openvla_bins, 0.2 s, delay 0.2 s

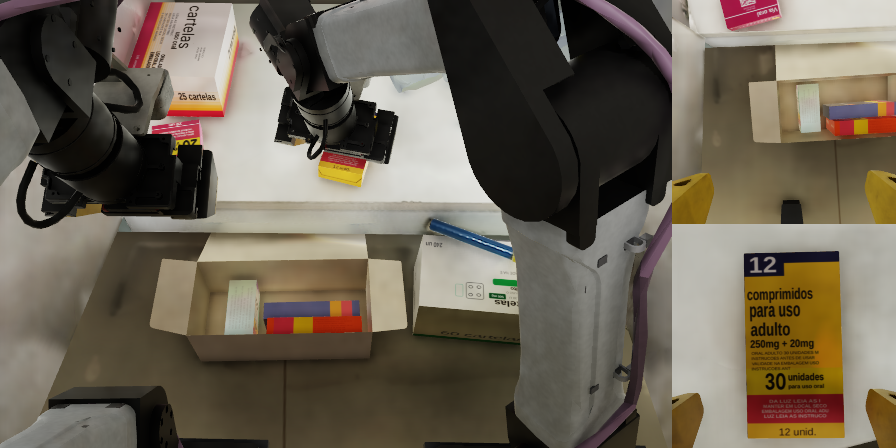R 5 -106 699, 12 14 98, 97 20 -14, 85. L -172 -22 503, 2 26 97, 100 1 -3, 79. Camera 711, -1 -57 -82

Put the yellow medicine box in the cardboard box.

129 131 133 128 128 128 232 128 128 128 128 128 128 214
